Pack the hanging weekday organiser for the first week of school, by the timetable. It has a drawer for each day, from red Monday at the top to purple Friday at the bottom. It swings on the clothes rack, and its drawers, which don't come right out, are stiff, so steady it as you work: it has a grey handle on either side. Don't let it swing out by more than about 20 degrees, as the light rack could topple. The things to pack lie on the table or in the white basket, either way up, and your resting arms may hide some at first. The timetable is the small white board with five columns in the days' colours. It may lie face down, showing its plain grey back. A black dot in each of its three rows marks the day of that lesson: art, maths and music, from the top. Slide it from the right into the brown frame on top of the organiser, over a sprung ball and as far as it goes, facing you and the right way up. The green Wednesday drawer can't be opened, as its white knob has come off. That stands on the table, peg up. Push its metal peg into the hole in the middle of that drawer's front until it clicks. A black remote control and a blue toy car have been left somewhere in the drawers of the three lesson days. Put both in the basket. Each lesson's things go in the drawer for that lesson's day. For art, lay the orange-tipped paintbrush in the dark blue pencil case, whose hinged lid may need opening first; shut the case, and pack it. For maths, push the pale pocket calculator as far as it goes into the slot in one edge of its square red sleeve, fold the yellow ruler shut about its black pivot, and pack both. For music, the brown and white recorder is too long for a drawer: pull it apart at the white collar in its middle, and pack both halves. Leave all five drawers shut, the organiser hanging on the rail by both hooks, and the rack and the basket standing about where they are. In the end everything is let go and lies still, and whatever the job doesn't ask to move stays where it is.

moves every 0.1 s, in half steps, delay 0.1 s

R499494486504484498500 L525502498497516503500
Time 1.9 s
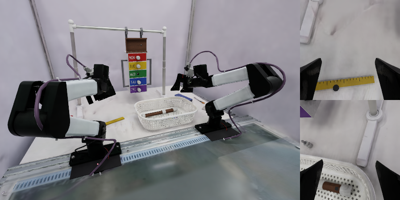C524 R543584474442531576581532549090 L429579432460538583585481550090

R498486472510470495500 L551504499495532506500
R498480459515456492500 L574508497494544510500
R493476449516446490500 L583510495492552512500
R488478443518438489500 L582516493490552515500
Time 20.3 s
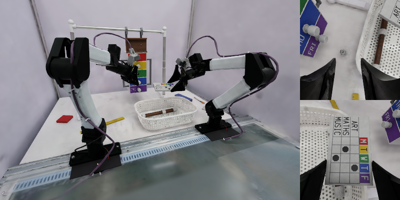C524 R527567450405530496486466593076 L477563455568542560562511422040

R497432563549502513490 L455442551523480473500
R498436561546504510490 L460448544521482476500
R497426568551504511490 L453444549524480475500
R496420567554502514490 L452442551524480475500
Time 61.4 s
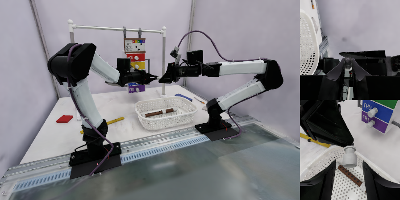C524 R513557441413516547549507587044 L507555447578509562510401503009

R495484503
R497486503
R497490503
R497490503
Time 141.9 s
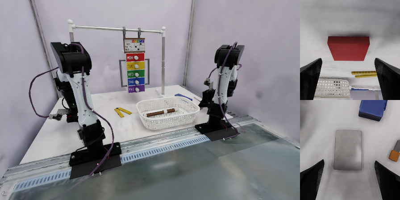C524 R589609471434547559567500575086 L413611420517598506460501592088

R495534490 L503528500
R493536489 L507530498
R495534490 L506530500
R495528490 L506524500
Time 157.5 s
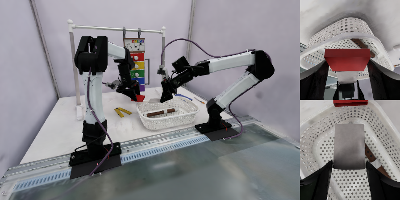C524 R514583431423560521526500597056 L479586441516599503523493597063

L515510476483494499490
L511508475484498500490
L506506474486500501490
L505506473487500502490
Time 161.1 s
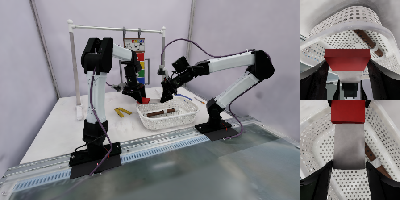C524 R514583430423561521526500597056 L487588437516599494526501596063

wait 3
L503504500
L504508498497502500490
L503514497
L503518497493502502490
R497496500 L504514501496500502490
R494496500 L503510505
R494494500 L505504510500500500490
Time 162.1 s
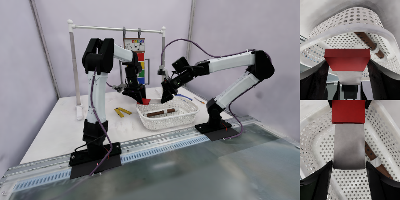C524 R515583430424561521526500597056 L487590437515599492527503596063

R494494500 L505498512
R494496500 L507496514503500497490
R496496499 L507496514
R496496499 L509494508503502497490
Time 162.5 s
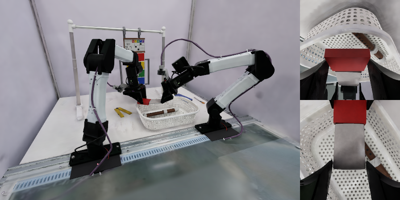C524 R515583431424561522527500596056 L488590439515599493527503596063

R496496499 L513492506
R496496499 L510494503
R496498499 L512494502
R497498497 L512496502
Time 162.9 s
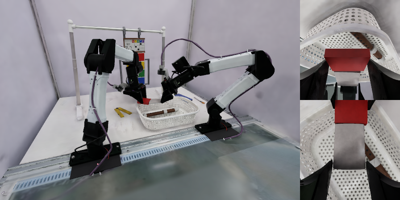C524 R515583431424561522527500596056 L488589439514599494527503596063

R497498497 L512496502
R497498497 L512496502502502494490
R497498497 L513496500502502494490
R497498497 L512496502502502494490
L512496502502502494490
L512496502
L512496502
L512496502
L510498501
L510498501
L510494498
L507492495
L505492494
L506490492
L506490492502502494490
L506490490502502494490
L506490490502502494490
L506488490
L506488490
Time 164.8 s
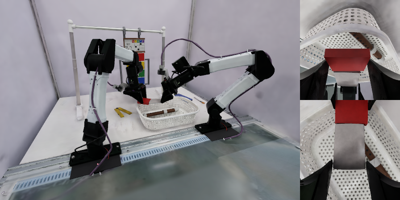C524 R515583431424561522527500596056 L488590440514599494527502596063

L506488490
L506488490
L505488491
L505488491
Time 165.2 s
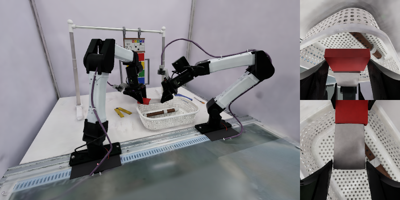C524 R515583431423561522527500596056 L488589440514599495527501596063

L505488491
L505488491
L505490491
L505490491
L505490491
L505490491
L505490491
L505490491
L505490491
R501496496497502497490 L505490491
R505494494497502495490 L505490491
R506490492495504493490 L505490491
R509488492495506488490 L505490491
R511488491493508484490 L504492493
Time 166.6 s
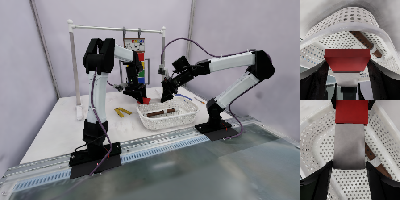C524 R515582430424561521528501596056 L488589439515599496528500596063

R510492495491512479490 L502496494
R508498496491514477490 L501500496
R510502498494512479490 L500502497
R510506501497510485490 L500500497
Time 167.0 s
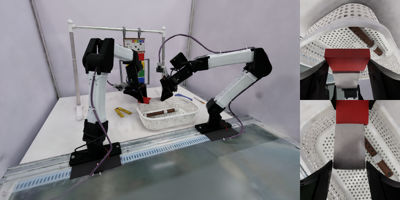C524 R514579429429567521531502595056 L488588439516599496529500596063

R513508503499508489490
R513510503499508489490
R512510505499506489490
R513510506499506489490
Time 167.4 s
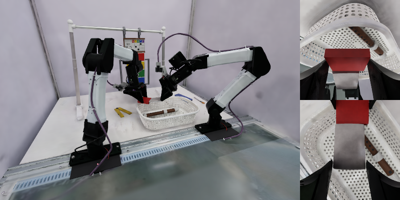C524 R514579429430568521531502595056 L488588438516599495530500595063

R513510506499506492490
R512512505501506493490
R512512505501506493490
R512512505501504493490
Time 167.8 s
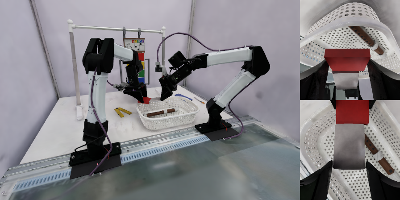C524 R514579428430568522532503595056 L489588438516599495530500595063

R512510505501504493490
R512510505501502493490
R509510505501502496490
R509508505
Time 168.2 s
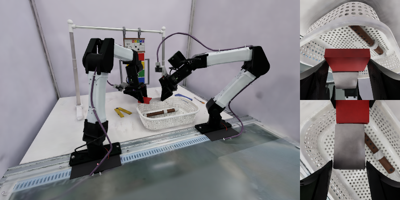C524 R515579428431569521532503595056 L489588438517598495529500596063

R508508506 L497502500
R506508505 L497502500
R506508505 L497502500
R506506502 L496502499
R506506502 L497502500
R506506502 L497502500
R506506502 L497502500
R504506501 L497502500
R504506501 L497502500
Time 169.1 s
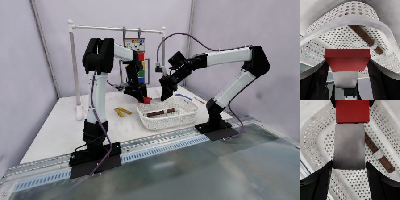C524 R515580428432570522533503594056 L489588438518598495528500596063

L494502500
R497494500 L490506502502500507490
R494492500 L489506504502500507490
R494490500 L489506504502500507490
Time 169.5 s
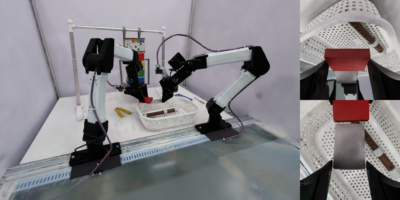C524 R516581428433571522533502594056 L490587438519598494528500596063

R494492500 L487508500502500507490
R494492500 L486508498501500508490
R494492500 L485514496499500507490
R494492500 L485518496498500509490
R494492500 L485520496498500509490
R494492500 L484518494498500509490
R496492502 L490518494498502509490
R494492500 L495518493498504509490
R494492500 L499518492498504509490
R494492500 L504518493498506509490
R494492500 L502518494496504507490
R494490500 L500516494498504506490
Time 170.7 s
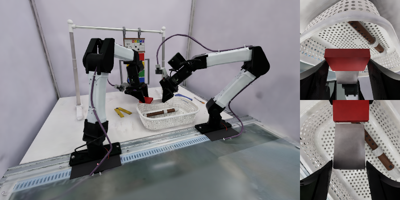C524 R517582428434572522532501595056 L491588438518598495530500595063

R492490501 L500516494496502505490
R492490501 L498514496496502505490
R492490501 L498514496496502505490
R493490502 L498514496496502505490
R493490502 L498514496496502505490
R493492502 L498512496
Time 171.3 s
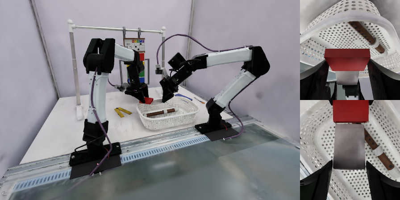C524 R517581429433571522533501595056 L491589437517598494530501595063

R494494500 L497506497
L493504502
L493502502
L494502500
L494502500
L494502500
L494502500
L494502500
L494502500
L494502500
R496502499 L494502500
R490504499500500503490 L494502500
R490508499502500507490 L494502500
R487510500502500510490 L494502500
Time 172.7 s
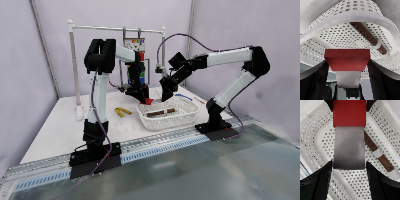C524 R516581429432570522533502594056 L491589437517598493531502595063

R489512501502500513490 L497502500
R493512499504500514490
R496510499506500515490 L504500498
R496510499506500515490 L507500498
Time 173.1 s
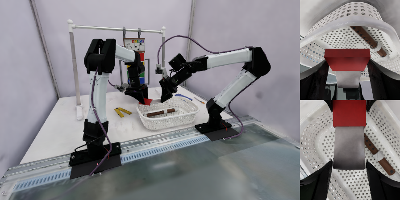C524 R515582429429567523533502594056 L490589437514599493531502595063

R496510499506500515490 L507500498
R496510499506500515490 L507500498
R496508499506500515490 L507498498
R494508500506502515490 L507498498
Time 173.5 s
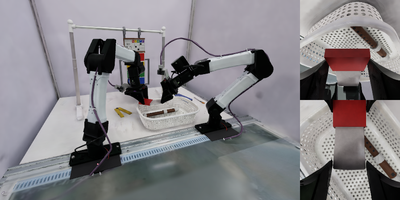C524 R515583429425562524532503595056 L490590437514599493530502595063

R494510500506502515490 L506498500
R494510500506502515490 L507498498
R493510502507502516490 L507498498
R495510503507502516490 L507498498
